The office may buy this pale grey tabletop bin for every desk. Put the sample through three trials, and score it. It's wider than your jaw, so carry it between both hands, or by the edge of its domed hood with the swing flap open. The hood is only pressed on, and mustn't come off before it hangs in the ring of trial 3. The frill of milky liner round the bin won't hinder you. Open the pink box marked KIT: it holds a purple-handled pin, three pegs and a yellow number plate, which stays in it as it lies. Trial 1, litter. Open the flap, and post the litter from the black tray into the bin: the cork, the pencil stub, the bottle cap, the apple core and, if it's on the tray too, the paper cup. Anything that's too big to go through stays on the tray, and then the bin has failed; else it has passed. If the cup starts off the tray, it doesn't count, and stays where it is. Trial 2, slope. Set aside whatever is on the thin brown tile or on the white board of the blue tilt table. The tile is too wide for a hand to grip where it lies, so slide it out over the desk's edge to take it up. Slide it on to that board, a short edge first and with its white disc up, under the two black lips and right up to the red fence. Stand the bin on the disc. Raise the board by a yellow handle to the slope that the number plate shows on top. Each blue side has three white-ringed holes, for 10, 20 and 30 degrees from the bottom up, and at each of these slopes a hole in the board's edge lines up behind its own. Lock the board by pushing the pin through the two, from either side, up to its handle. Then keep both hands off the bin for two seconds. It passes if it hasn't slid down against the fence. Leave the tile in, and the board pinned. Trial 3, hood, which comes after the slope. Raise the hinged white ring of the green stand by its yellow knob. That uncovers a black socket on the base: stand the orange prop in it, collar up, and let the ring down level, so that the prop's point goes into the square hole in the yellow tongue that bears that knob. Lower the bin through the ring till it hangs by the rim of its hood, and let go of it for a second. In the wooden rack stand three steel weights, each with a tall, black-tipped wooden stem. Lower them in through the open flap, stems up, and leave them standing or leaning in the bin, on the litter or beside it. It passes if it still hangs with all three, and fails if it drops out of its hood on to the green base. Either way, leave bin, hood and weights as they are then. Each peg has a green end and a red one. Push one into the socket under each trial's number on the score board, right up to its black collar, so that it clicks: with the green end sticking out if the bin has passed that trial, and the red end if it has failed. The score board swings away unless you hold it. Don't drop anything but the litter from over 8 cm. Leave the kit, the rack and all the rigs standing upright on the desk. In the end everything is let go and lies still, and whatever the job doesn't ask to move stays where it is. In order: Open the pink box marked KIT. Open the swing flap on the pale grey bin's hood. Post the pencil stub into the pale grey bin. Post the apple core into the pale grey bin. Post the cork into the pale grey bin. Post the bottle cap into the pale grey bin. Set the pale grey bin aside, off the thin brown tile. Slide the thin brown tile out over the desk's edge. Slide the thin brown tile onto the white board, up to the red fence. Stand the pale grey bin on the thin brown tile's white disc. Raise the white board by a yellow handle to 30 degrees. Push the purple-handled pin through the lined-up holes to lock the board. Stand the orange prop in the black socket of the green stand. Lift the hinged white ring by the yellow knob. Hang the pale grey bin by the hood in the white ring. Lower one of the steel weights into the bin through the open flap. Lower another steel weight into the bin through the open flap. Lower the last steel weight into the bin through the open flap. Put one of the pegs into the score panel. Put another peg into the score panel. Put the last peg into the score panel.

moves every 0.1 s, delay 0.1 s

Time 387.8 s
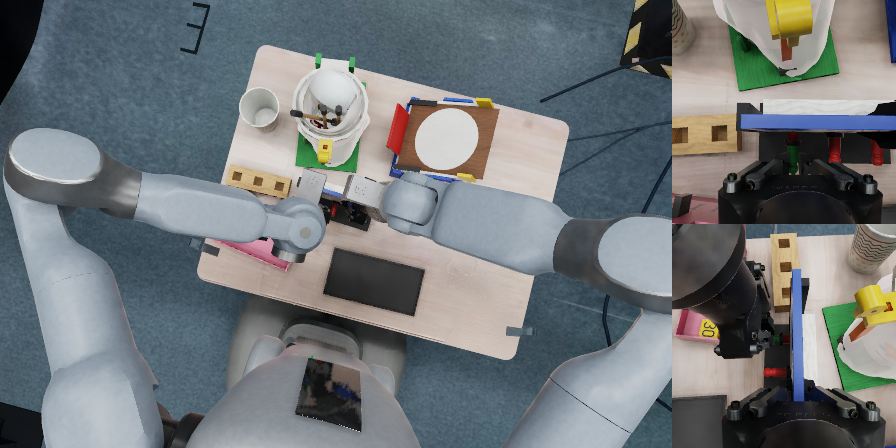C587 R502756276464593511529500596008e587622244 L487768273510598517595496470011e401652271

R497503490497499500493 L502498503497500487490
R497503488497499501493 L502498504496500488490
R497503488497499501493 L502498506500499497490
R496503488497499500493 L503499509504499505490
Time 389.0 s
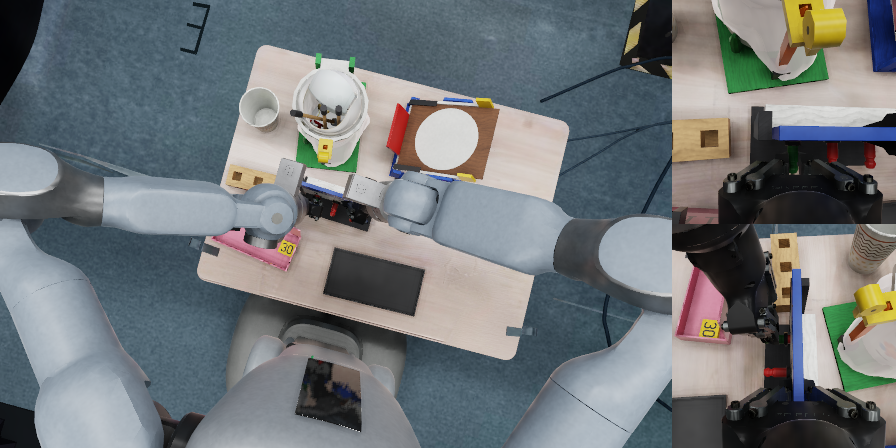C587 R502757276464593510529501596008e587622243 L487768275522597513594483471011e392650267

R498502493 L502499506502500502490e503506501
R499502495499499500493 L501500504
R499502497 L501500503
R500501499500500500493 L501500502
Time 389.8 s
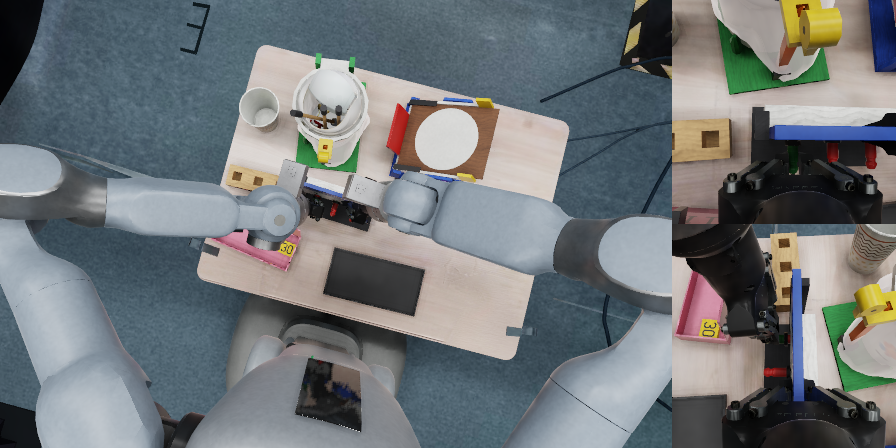C587 R502757276464593511529500596008e587622243 L487768275520597514594485470011e393651267

R500501498 L501500502
R500501498 L501500502
R500501498 L501500502
R500501498 L501500502
R500501498 L501500502
R500501498 L501500502
R500501498 L501500502
R500501498 L501500502
R500501498 L501500502
R498502494499499500493 L501499505502500504490
R497503491498499500493 L501499507503499507490
R496503488497499501493 L503499509502499498490
R495503485496498501493 L503498510500499487490
R495503485496498501493 L502498509501500496490
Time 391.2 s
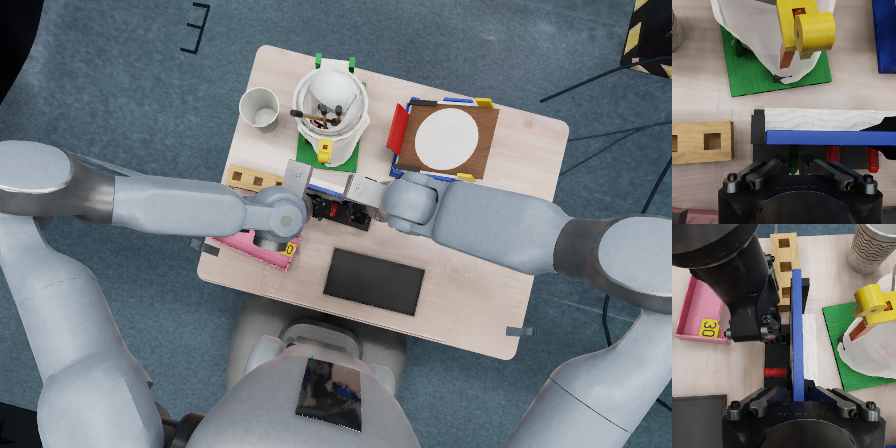C587 R502757276464593510529501596008e587622243 L488768275520597515594485471011e395652268

R495504485496499501493 L500498510504501510490
R495504485496499501493 L502498510501500503490
R495503485497498501493 L503498510497498489490
R495503485497498501493 L503498510500497495490
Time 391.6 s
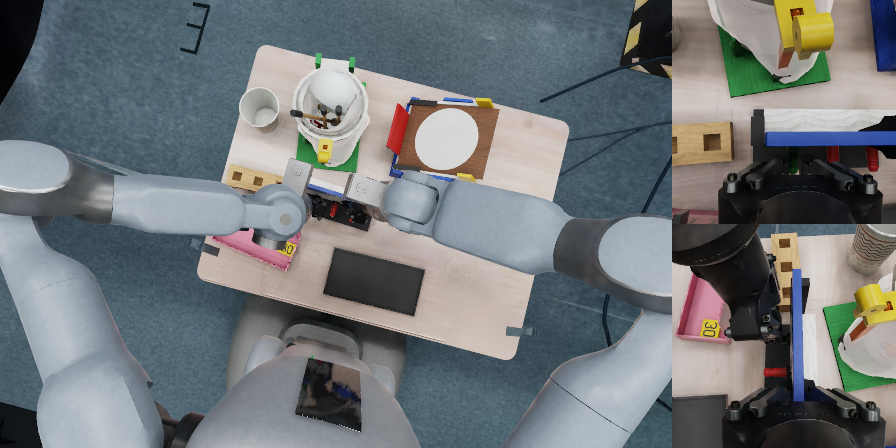C587 R502757276464593510529501596008e587622243 L488767275523597512594482470011e395651268

R495504485497499500493 L501498510505497506490
R496503488 L502499507504499504490
R497503491498499500493 L501499506501500498490
R498502493 L501500505500501497490
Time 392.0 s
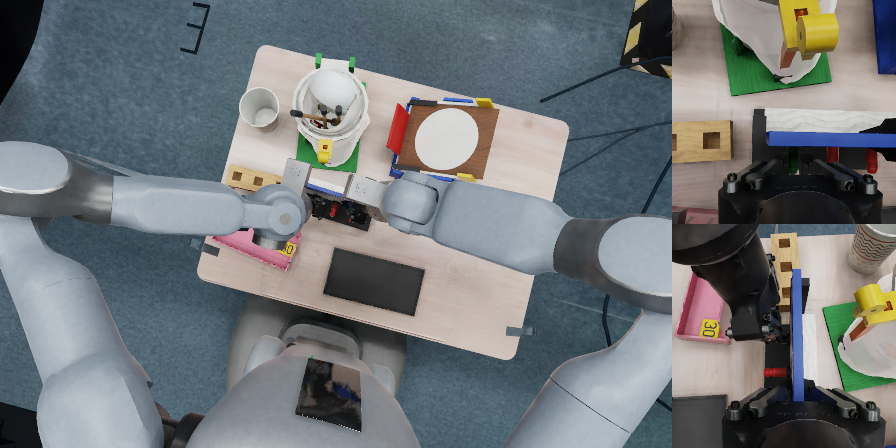C587 R502757276464593510529501596008e587622243 L488767275519597514595486471011e394652267

R498502495499499500493 L501500503
R499502497 L500500502e497504497
R500501499500500500493 L500501501e497505497
L500501500
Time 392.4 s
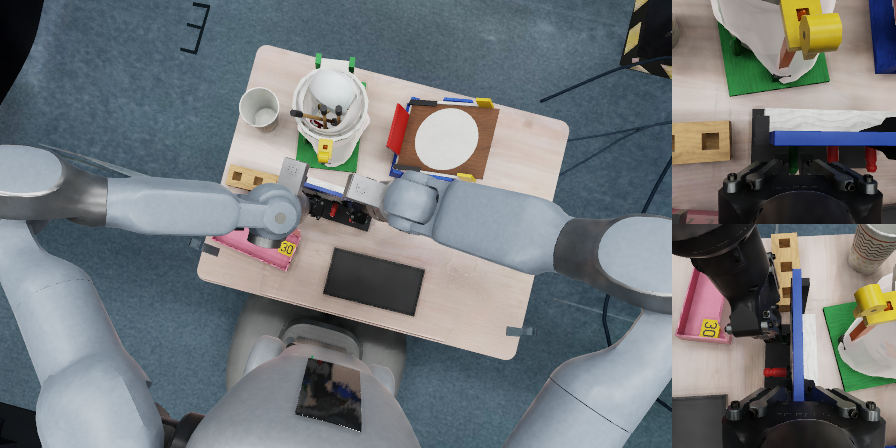C587 R502757276464593510529501596008e587622243 L488768275520597514594485471011e393652266

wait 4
R500501499
hold
R500501498
R500501498
R500501499
R500501499
R500501498
R500501498
R500501499
R500501499500500500525 L500500501500500500514
R500501498500500500525 L500500501500500500512
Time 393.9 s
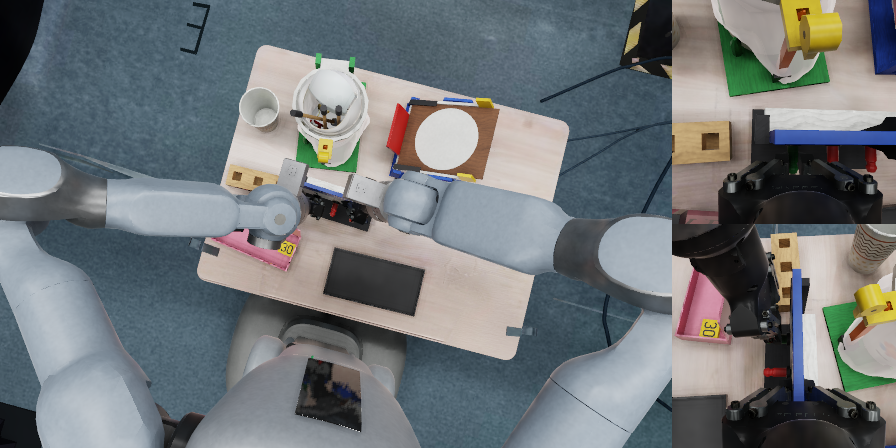C587 R502757276464593510529501596010e587622243 L488768275520597514594485471011e392652266

R499501499500500500520 L500501501500500500510
R500500503501500499505
R501500504
R501500504
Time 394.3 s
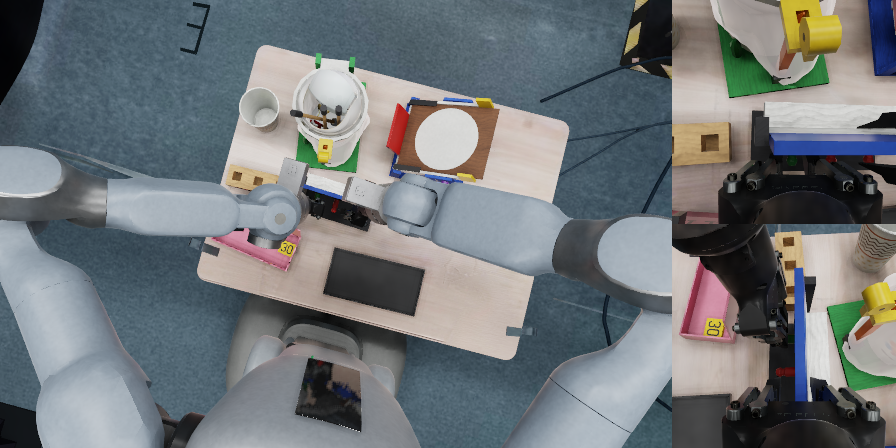C587 R501757274464593509529501596031e587622244 L488767276520597514594485471021e392652266

R501500504
R504492503 L497492496
R506484502 L495484493
R510473502 L493474487
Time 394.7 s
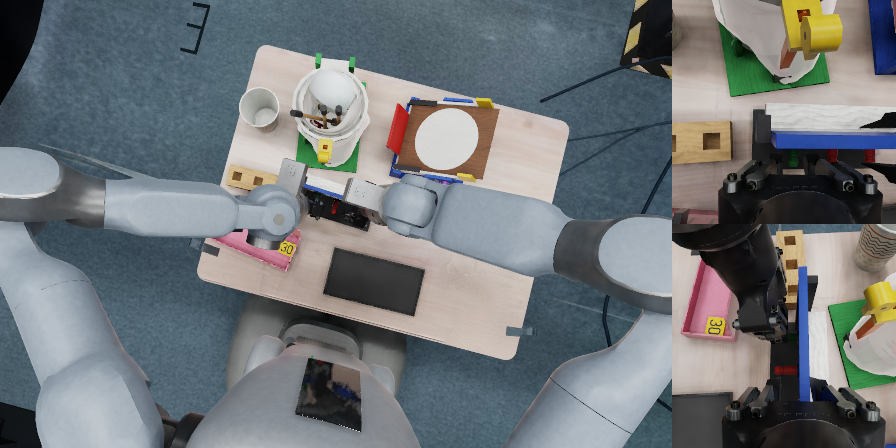C587 R502755273464593509528502596031e588619242 L487765275520597514594485471021e390651265

R512466503 L492468484
R513463503 L491464482
R512463503 L491462481
R512463503 L493469484
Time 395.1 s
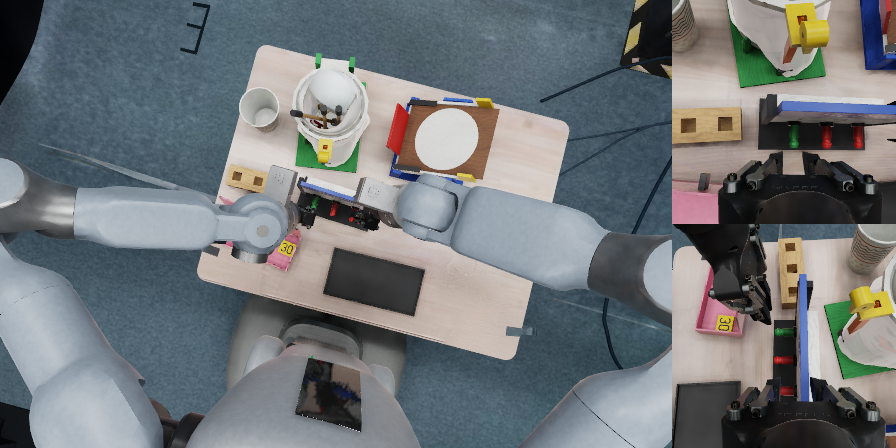C587 R508743272465593509529502596031e593610237 L482752269520597514595485471021e384646262

R512463503 L495476487
R508473504 L497487493
R504484505e497481495 L500495497
R502490504e493483499
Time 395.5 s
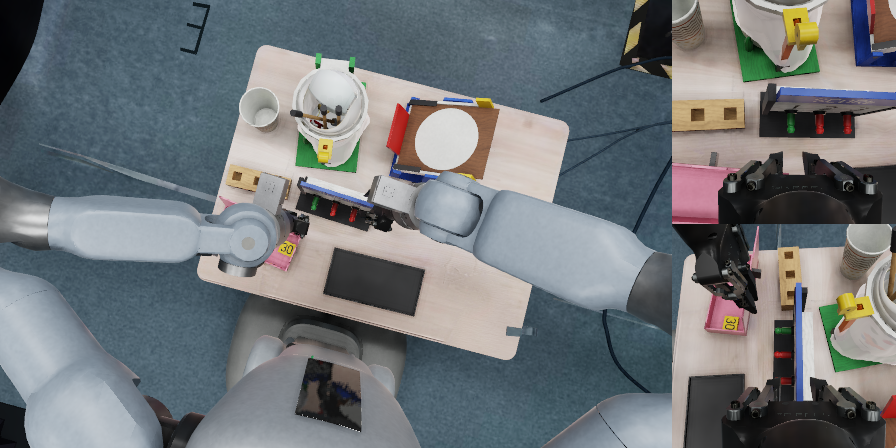C587 R511733271464593509529502596031e597602231 L481746266520597514594484471021e381643259

R503490506
R502491505
R502491505
R502492505
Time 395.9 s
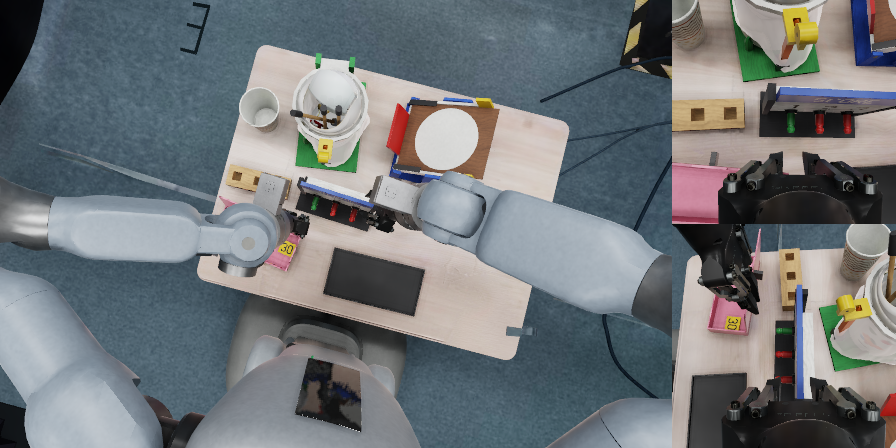C587 R512731271464593509528502596031e595598231 L481746266520597514594485471021e381643259

R501494506e495490500
R501496505e494491501
R501497506
R500497506
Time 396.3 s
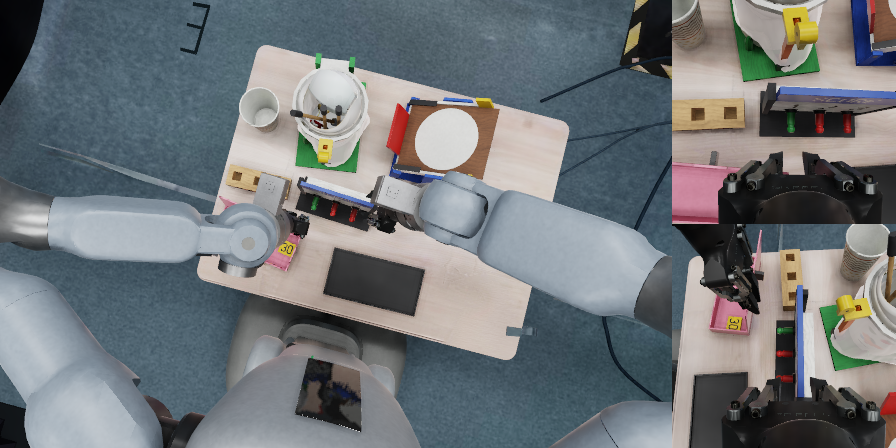C587 R512730270465593509529502596031e594596231 L481746266520597514594485471021e381642259

R500497507
R500497507
R500497507
R500497506
R500497506
R500497506
R500497506
R500497506
R500497506
R500497505 L494503493500500500540
R500498504 L489507487500500500540
R499499502 L481512478498500501538
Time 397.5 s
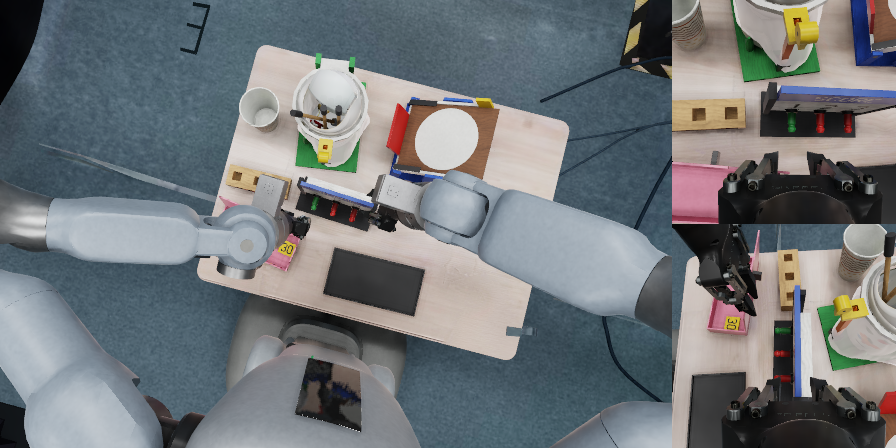C587 R512730271465593509529501596031e594596231 L479747264520597515594485471051e379643258

R499499502 L478515474496500501519
R499499502 L482512479497500501508
R499499502 L482514480497499502500
R499499502 L481518478496499502500
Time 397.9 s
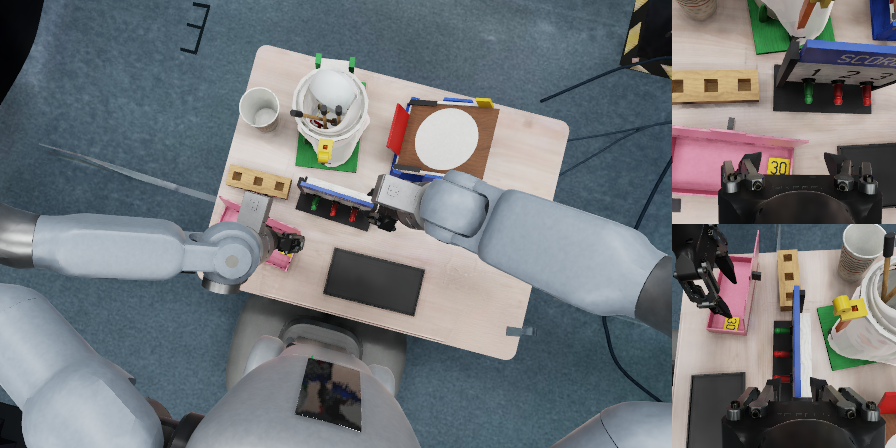C587 R512730271465593510529501596031e594596231 L472752256518598512595486472069e375643253

L477521475495499503500
L484514483497500502500
L484515484499499503500
L481519481500499504500
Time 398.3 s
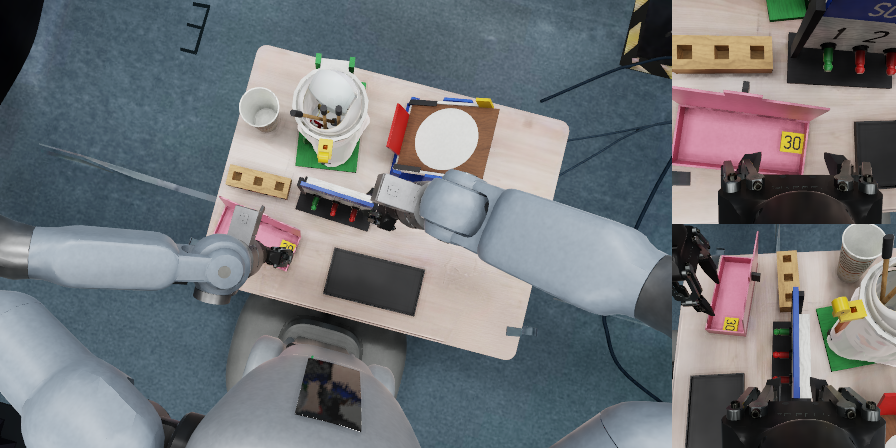C587 R512729272465593510529501596031e594596231 L465758249515598509596488473069e373644250

L477523474499499505500
L485515482499500503500
L485516482501500504500e499512495
L482520482504499505500e502517496
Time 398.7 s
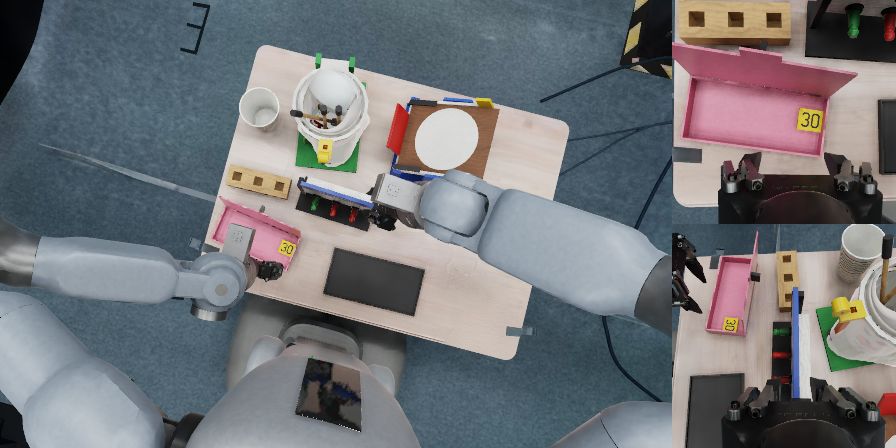C587 R512729272465593510529501596031e594596231 L458765242509599510596493474069e373648249

L481521476503499505500
L487524485502500504500
L491528492
L494528499
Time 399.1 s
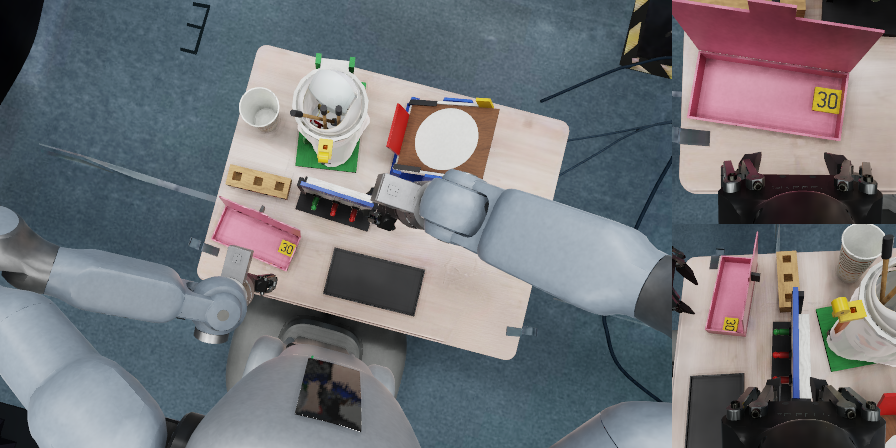C587 R512729272465593510529501596031e594596231 L454774236505599513597499474069e375654249

L496526502
L498515503
L498508506
L501504508
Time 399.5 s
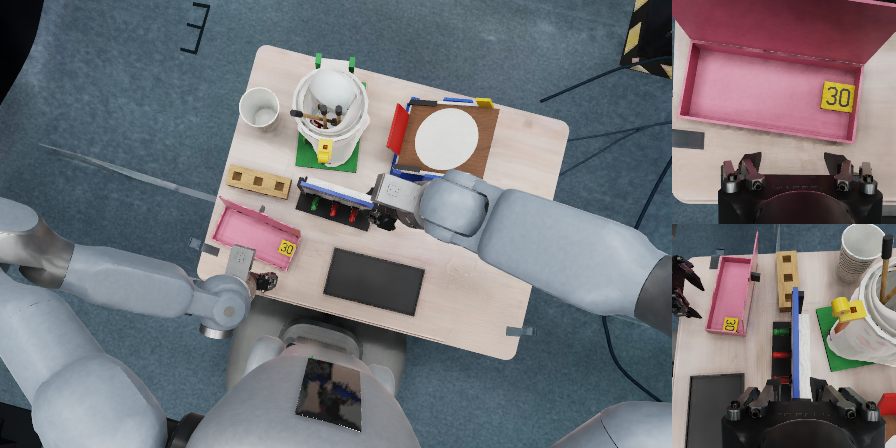C587 R512729272465593510529501596031e594596231 L453780236504599513597499474069e377657251

L502504511
L503503513
L502502512
L501501510
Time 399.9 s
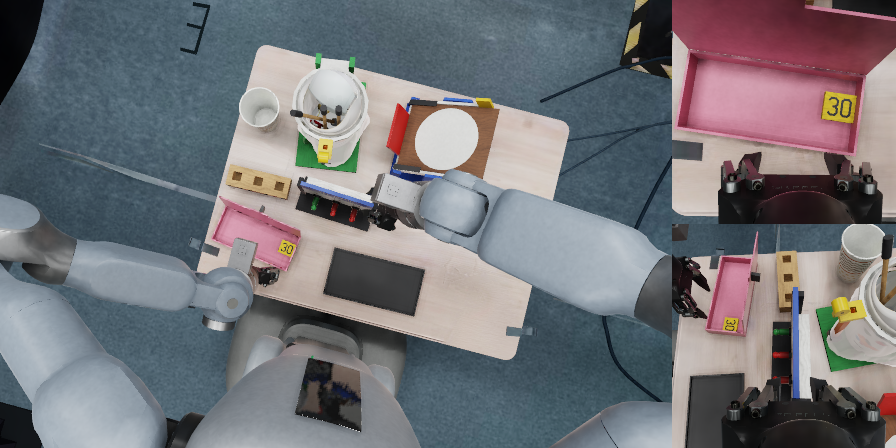C587 R512729272465593510529501596031e594596231 L454781240504599513597500474069e378657252

L501501509
L501502508
L502502509
L501502508
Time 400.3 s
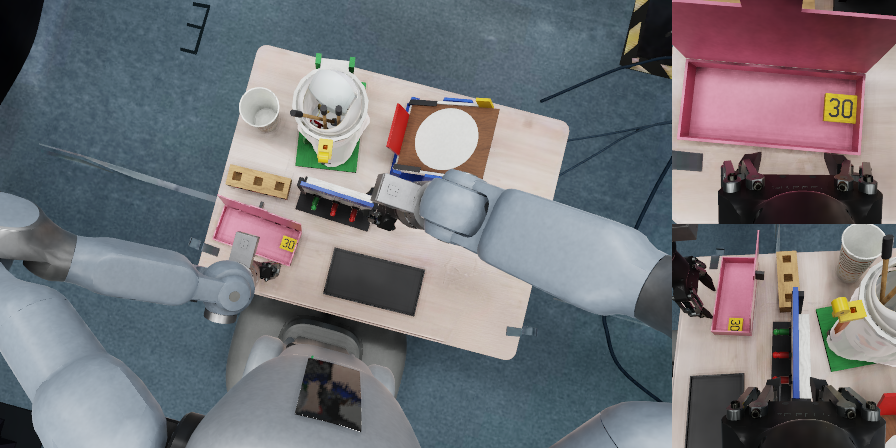C587 R512729272465593510529501596031e594596231 L454782243504599513597500474069e378657252

L501501507
L500501504
L500501503
L500501502
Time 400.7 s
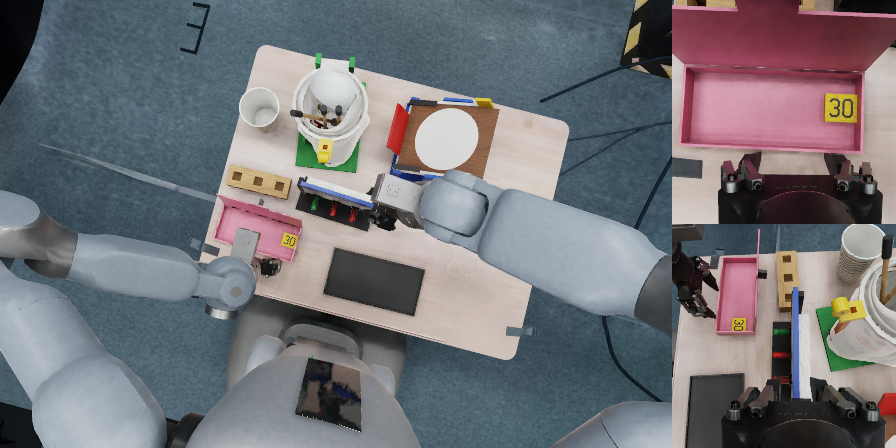C587 R512729272465593510529501596031e594596231 L455782244504599513597500474069e379657253

hold
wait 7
R500500500500500500540 L498495495
R500500500500500500540 L497489491
R500500500500500500540 L495478491500500500534
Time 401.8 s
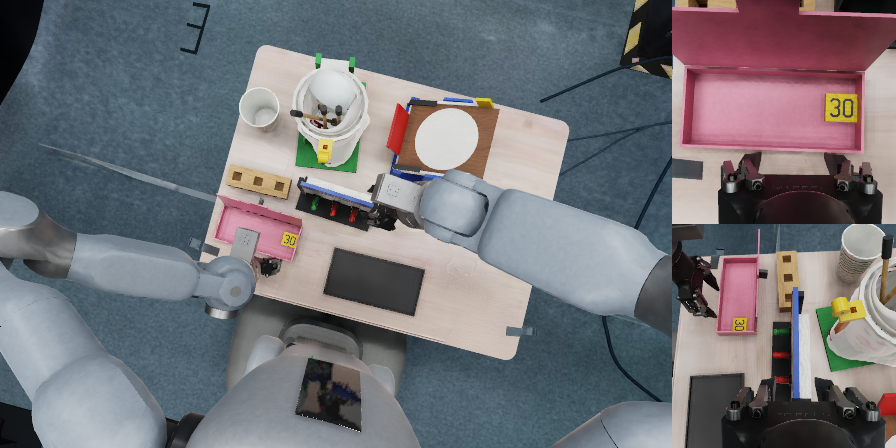C587 R512729272465593510529501596061e594596231 L454780244504599513597500474069e377655252

R500500500500500500540 L495470494500500500534
R500500500500500500530e495494501 L496465498500500500525
R500500500500500500517e494493502 L497465499500500500508
R503500500500500500505 L499472500
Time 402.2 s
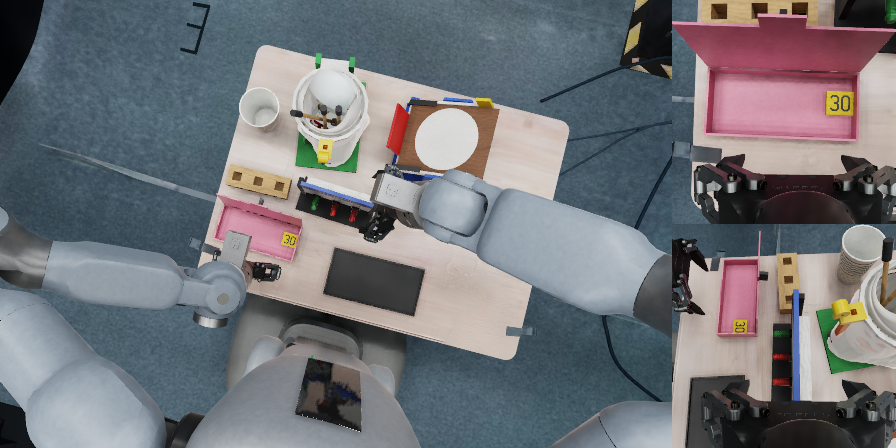C587 R512729272464593510528501596102e593595231 L452768243503599514597501475103e372649248

R503501499 L499478499
R502501499 L498481499
L498483500
Re496496501 L499485499
